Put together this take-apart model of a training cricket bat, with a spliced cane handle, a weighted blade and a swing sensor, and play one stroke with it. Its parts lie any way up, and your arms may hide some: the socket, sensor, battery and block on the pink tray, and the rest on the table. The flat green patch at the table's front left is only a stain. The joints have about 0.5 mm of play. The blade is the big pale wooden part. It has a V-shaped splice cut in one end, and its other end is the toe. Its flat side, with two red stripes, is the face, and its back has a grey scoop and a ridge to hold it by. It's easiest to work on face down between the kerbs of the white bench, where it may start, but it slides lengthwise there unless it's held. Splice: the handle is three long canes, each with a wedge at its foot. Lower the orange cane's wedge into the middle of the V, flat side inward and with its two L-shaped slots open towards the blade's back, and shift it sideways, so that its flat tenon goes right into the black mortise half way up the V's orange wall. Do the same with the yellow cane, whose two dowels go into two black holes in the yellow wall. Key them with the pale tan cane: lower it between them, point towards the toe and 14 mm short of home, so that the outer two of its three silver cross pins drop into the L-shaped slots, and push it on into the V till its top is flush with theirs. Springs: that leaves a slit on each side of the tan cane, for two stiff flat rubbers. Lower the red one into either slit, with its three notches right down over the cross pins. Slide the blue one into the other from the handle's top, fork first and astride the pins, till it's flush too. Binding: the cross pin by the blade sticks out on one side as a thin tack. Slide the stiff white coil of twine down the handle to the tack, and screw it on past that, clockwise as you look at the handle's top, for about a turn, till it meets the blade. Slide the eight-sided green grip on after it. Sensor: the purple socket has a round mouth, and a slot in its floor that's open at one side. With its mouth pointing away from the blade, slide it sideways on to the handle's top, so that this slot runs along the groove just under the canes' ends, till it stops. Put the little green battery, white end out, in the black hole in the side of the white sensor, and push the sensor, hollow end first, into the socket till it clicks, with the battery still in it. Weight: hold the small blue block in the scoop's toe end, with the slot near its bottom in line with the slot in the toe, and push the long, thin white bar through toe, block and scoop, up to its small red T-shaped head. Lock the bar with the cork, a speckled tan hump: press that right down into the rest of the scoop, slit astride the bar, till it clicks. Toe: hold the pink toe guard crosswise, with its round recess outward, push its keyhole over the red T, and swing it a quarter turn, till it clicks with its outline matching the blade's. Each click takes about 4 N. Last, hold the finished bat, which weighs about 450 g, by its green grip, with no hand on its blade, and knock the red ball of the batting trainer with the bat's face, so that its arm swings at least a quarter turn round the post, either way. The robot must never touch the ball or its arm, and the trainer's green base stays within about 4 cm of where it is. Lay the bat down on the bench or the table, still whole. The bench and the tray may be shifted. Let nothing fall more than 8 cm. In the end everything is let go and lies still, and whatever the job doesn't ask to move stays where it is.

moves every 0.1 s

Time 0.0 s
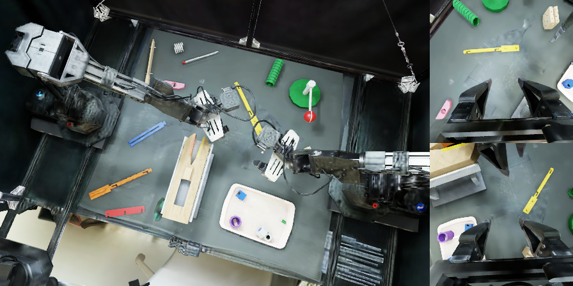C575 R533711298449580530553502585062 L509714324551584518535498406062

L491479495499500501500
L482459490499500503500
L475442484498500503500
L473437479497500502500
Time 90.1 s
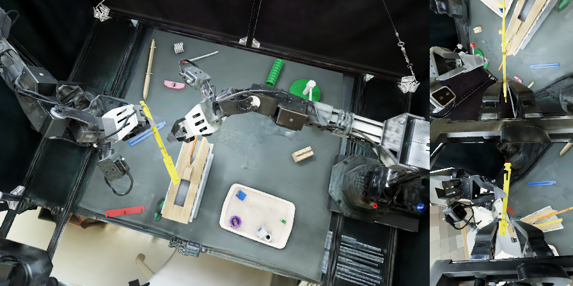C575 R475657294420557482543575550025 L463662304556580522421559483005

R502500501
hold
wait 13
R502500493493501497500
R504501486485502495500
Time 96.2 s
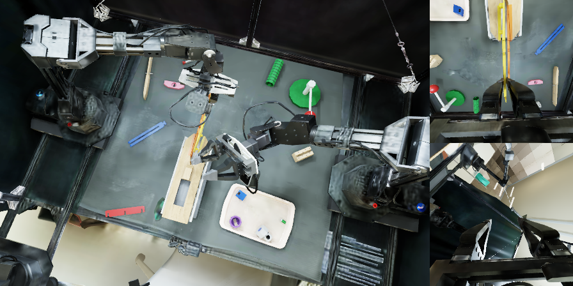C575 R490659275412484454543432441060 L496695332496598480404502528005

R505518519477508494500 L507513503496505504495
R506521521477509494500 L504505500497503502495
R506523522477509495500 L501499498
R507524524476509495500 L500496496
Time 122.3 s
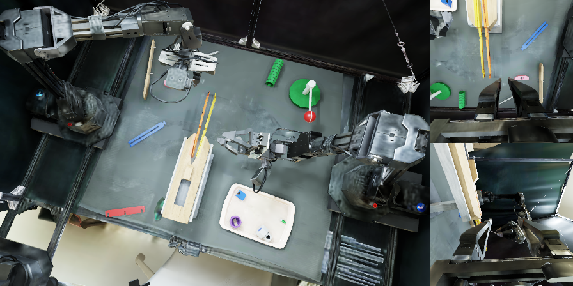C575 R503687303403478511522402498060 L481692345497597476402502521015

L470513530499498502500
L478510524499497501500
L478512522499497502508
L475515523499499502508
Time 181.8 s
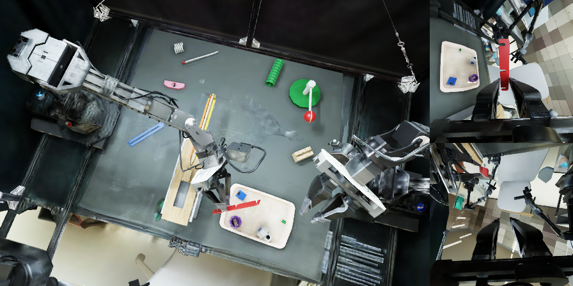C575 R544640249436555445576531443021 L509677254542540418466424445020

R496499498505496502500 L514491509497497499490
R495499499504497502500 L512491508498497498490
R495499499502498502500 L509490506499498498490
R495498500502498502500 L507491504
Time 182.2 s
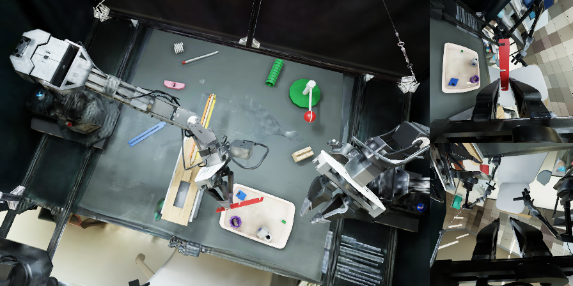C575 R545640249437556446577533445021 L511677255543540419467423445020

R495498500 L507491504
R496498499 L506492504
R495498500 L506492505
R495498500 L506491505
R495498500 L506491505
R496498500 L506491505
R496498500 L506491505
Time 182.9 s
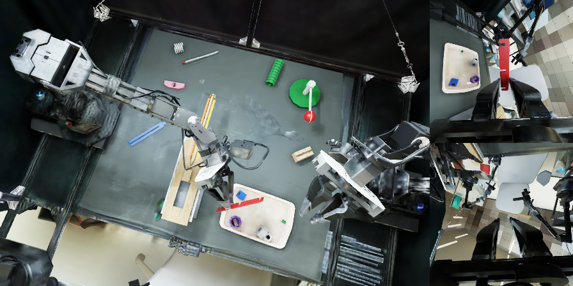C575 R544640249437556446577534446021 L511677255543540419467423445020

R497498499 L506491505
R497498499 L505492503
R497498499 L503494502
R496498500 L501496501
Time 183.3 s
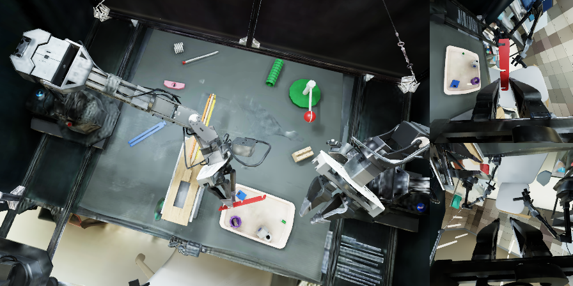C575 R544640248437556446577534446021 L512676256544539419467423445020

R497499500 L501497500
R498499500 L501497500
R498499500 L501497500
R498499500 L500497500
R498499500 L500497500
R498499500 L500497500
R498499500 L500497500
L500497500
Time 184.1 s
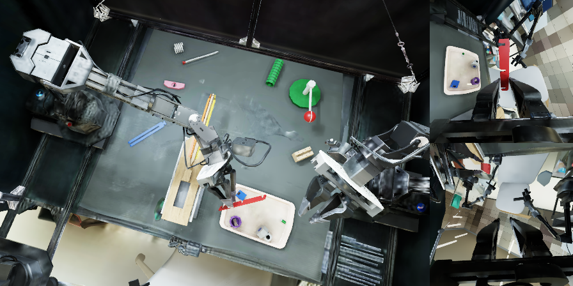C575 R544640249437556446577535447021 L512675256544539419467423445020

hold
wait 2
R501503498506495501500 L505498505498498500490
R501506497512490502500 L511498510497497500490
R502507496515486503500 L515499514497496501490
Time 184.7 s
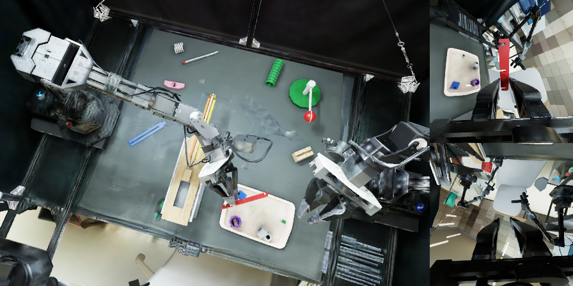C575 R543641248440559446580542457021 L514674258546537419468422446020

R502507497516485504500 L516501514497495501490
R502506498516485504500 L516504514497495502490
R502506498517485504500 L516505513497496502490
R502506498516485503500 L516505514498496502490
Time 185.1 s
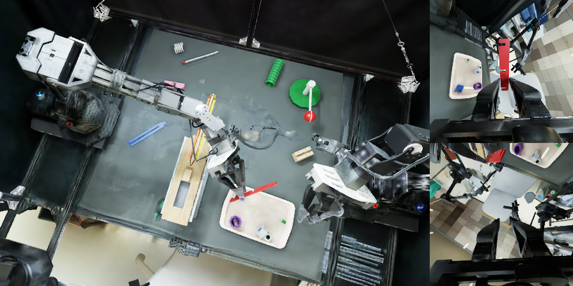C575 R544643247447567448583552482021 L520673262550534421471420448020

R502506498516485503500 L516505513497496502490
R501506500516485504500 L515504513497495502490
R502506500516485504500 L515505513497495503490
R501506501516484504500 L516504513497495502490
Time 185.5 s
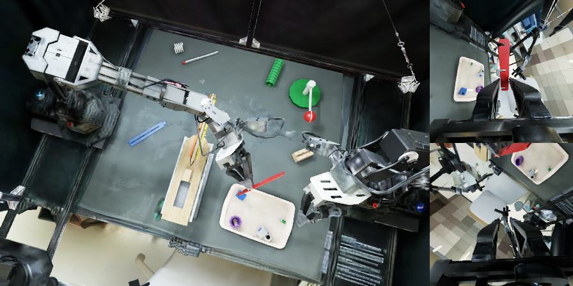C575 R544645246453575453581557510021 L525672267554532422475418449020

R501505501516484503500 L516505513497496502490
R501504501515484503500 L511505509498497502490
R501504501515484504500 L506506505
R501503502515484504500 L502505500
